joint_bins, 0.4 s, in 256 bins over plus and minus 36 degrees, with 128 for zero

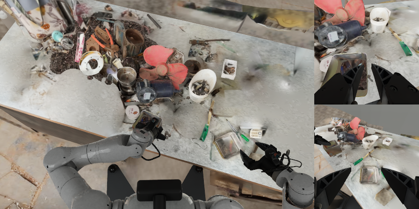R joints 11 56 -7 -129 56 31 49, 256 -403 233, 74 34 -58, 41 -91 -2, 80. L joints 34 -48 -15 -127 -111 35 68, 404 0 128, 56 -32 -76, -50 -87 0, 29. Camera 4 10 1219, 43 -1 -90, 0 -100 1

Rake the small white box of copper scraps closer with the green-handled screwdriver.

128 128 128 128 128 128 128 255 137 183 100 115 121 85 148 96
